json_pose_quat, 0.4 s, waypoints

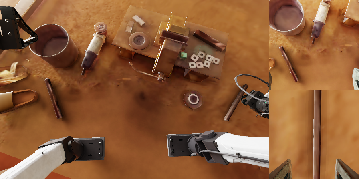R 165 -514 91, 32 -22 -92, -63 -78 -3, 55. L 274 271 414, 47 -2 -88, 0 -100 2, 98. Camera 82 11 650, 27 -2 -96, -4 -100 1
{"right": {"position": [0.165, -0.514, 0.091], "rotation": [0.050, 0.923, -0.331, 0.190], "gripper": 0.055}, "left": {"position": [0.274, 0.271, 0.414], "rotation": [0.012, 0.971, 0.002, 0.240], "gripper": 0.098}}

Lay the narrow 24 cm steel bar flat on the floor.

{"right": {"position": [0.175, -0.528, 0.005], "rotation": [0.075, 0.915, -0.340, 0.202], "gripper": 0.054}}
